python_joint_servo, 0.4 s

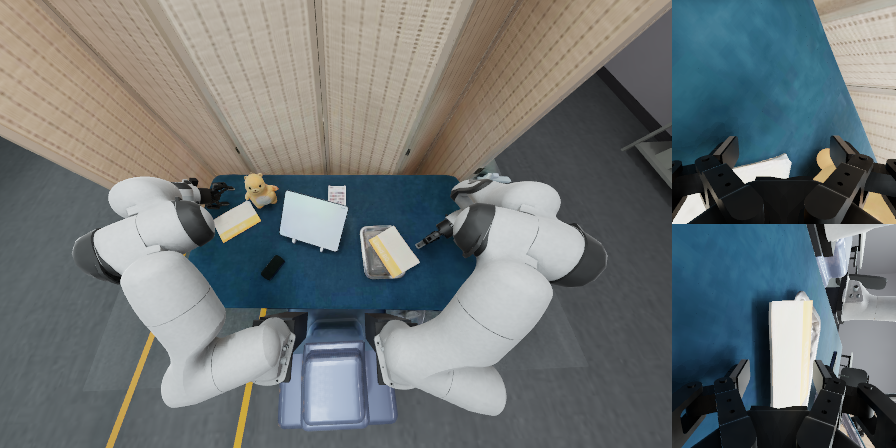R joints -19 44 -15 -106 31 85 52, 377 -378 52, -44 78 -45, -22 39 89, 60. L joints 21 47 18 -94 -70 122 -10, 628 549 52, 45 -47 -76, 55 -52 65, 85. Camera 140 -15 884, 38 2 -93, 2 -100 -1
right.servo_j([-0.339, 0.760, -0.266, -1.847, 0.546, 1.477, 0.913])
right.gripper.move(0.060)
left.servo_j([0.358, 0.819, 0.316, -1.634, -1.213, 2.127, -0.171])
left.gripper.move(0.085)

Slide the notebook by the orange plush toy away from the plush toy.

right.servo_j([-0.339, 0.760, -0.266, -1.846, 0.546, 1.475, 0.913])
left.servo_j([0.348, 0.833, 0.308, -1.673, -1.240, 2.184, -0.115])
